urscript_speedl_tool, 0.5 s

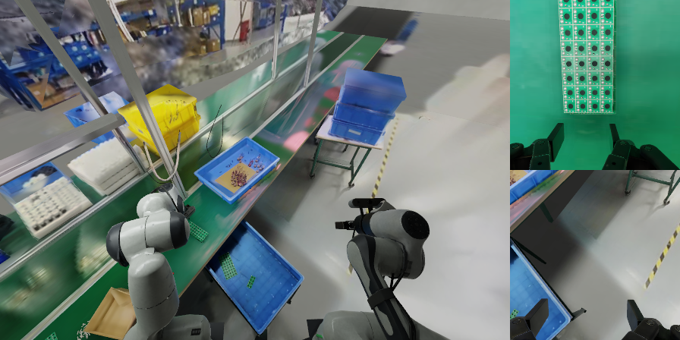R 396 775 407, -1 89 46, 100 0 3, 88. L -424 1133 616, -1 100 1, -55 1 -83, 55. Camera 1326, 1 73 68, 100 -1 0

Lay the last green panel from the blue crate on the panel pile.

speedl(in_tool([0.000, 0.000, 0.000, 0.00, 0.00, 0.00]), a=5) # right
rq_move(0) # right
speedl(in_tool([0.220, 0.010, -0.023, 0.00, -0.01, 0.31]), a=5) # left
rq_move(10) # left
